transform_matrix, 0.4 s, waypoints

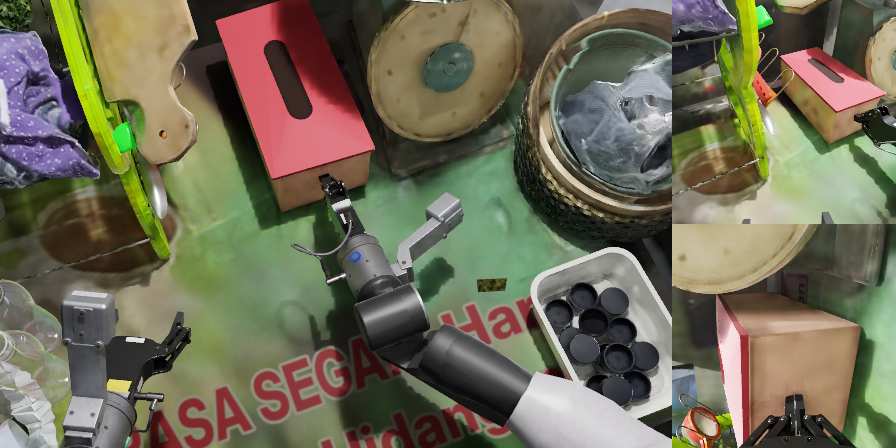R 586 -74 72, 92 1 -38, -38 -1 -92, 0. L 440 199 185, 74 -35 -58, -43 -90 0, 69. Camera 118 86 1101, 36 -14 -92, -35 -94 0
right matrix: 0.008 -0.381 0.925 0.586 -1.000 -0.005 0.007 -0.074 0.002 -0.925 -0.381 0.072; gripper: 0.000
left matrix: 0.524 -0.428 0.736 0.440 -0.246 -0.904 -0.351 0.199 0.816 0.003 -0.578 0.185; gripper: 0.069

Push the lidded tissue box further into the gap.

right matrix: 0.009 -0.379 0.926 0.593 -1.000 -0.008 0.006 -0.074 0.005 -0.926 -0.379 0.073
left matrix: 0.523 -0.427 0.737 0.440 -0.244 -0.904 -0.350 0.200 0.816 0.003 -0.578 0.184; gripper: 0.070
